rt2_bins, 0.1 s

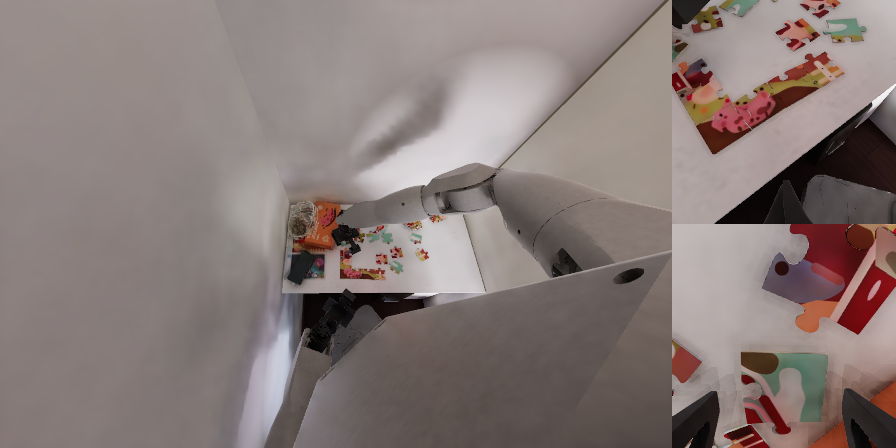R 461 -260 26, 1 -1 -100, 20 98 -1, 65. L 238 -92 136, 20 -75 -63, -97 -25 -1, 0. Base. Head -38 65. Camera 183 7 983, 35 -27 -90, -62 -79 0

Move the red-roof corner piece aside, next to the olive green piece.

0 128 128 128 128 128 128 70 128 128 128 128 128 128 255 128 128 128 128 128
